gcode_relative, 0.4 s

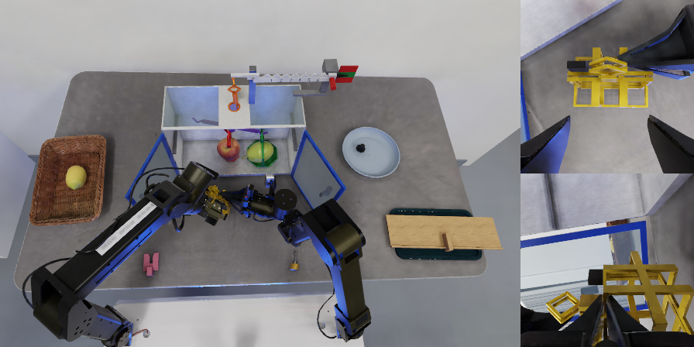R 354 31 100, 32 95 -3, -17 2 -99, 2. L 310 84 157, 32 -17 -93, -48 -88 0, 63. Camera 7 -18 1002, 42 -6 -91, -3 -100 5

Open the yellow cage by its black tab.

T1 G91 G1 X-0.3 Y-0.3 Z-0.4 A0.1 B-0.1 C0.0 S0.0
T2 G91 G1 X-0.1 Y-0.1 Z0.4 A0.0 B0.0 C0.0 S62.1
